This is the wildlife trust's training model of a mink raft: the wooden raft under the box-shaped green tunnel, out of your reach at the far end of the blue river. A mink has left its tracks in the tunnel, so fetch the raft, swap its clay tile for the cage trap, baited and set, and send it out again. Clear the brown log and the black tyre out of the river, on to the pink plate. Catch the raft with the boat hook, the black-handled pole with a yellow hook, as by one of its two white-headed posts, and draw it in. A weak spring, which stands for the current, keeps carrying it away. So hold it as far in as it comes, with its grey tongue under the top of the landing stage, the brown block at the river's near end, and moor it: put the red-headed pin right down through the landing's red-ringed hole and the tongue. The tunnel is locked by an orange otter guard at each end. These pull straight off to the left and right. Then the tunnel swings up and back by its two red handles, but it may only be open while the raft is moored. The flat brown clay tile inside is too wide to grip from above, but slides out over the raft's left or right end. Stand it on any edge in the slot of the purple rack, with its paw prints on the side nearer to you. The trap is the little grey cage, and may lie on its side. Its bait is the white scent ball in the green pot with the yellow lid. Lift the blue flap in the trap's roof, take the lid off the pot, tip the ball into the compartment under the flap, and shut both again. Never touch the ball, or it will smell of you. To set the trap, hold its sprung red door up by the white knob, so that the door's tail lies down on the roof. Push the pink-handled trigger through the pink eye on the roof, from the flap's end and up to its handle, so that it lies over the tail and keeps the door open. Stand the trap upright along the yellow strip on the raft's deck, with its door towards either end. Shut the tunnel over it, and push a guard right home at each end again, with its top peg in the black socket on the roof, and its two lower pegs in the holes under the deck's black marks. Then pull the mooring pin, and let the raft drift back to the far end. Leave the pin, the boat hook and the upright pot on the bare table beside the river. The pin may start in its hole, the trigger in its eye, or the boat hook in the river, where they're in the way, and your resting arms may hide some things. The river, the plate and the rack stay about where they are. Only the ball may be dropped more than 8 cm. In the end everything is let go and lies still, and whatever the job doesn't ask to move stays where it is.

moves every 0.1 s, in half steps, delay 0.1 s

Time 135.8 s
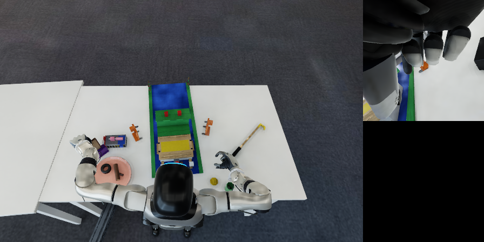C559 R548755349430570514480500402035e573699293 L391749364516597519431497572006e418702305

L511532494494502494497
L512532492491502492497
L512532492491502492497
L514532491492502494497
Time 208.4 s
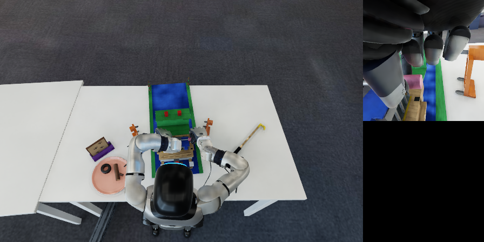C559 R517751375474596500509503400014e560708323 L482749371492600498489501599015e466692341

R494502494
R497502497
R494504495
R490504495
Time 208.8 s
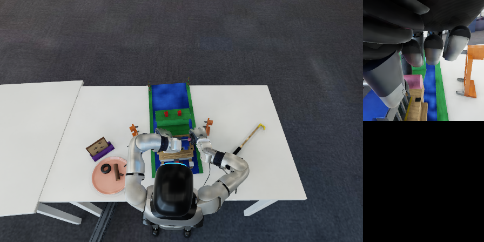C559 R517751375472596502508505400014e560709323 L482749371492600498489501599015e466692341

R486504494
R483502493
R482502495
R488502495
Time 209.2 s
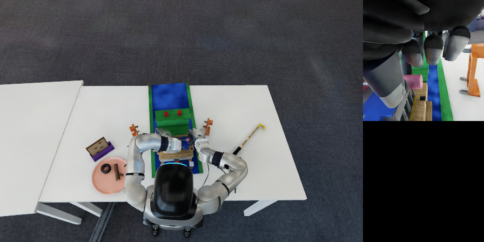C559 R514751375472596502508504400014e559710324 L482749371492600498489501599015e466692341

R488502495
R484500495
R479500494
R480498496
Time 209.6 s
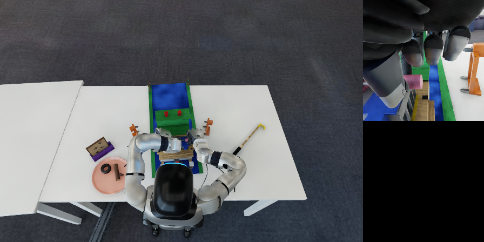C559 R513751374473596502506503400014e558710325 L481749371491600499489500599015e466692341

R477498495
R500500500500500500490
R500500500 L504502499
L504502499
